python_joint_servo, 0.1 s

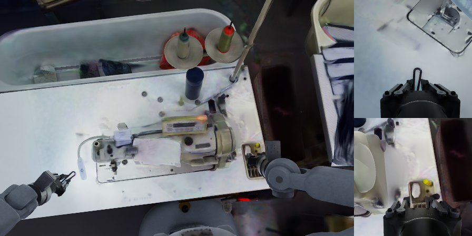R joints -148 -16 70 136 123 -4 57, 303 -273 74, 34 -3 -94, -10 -100 0, 34. L joints 101 24 1 -108 -65 2 6, 306 451 16, 29 -15 -94, -74 -66 -12, 18. Camera 179 35 1170, 27 -3 -96, -12 -99 0
right.servo_j([-2.585, -0.282, 1.217, 2.369, 2.147, -0.077, 0.990])
right.gripper.move(0.034)
left.servo_j([1.758, 0.419, 0.018, -1.885, -1.139, 0.037, 0.099])
left.gripper.move(0.018)

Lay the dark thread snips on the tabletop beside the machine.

right.servo_j([-2.625, -0.335, 1.216, 2.326, 2.142, -0.034, 0.963])
left.servo_j([1.757, 0.419, 0.020, -1.885, -1.146, 0.037, 0.096])
left.gripper.move(0.036)
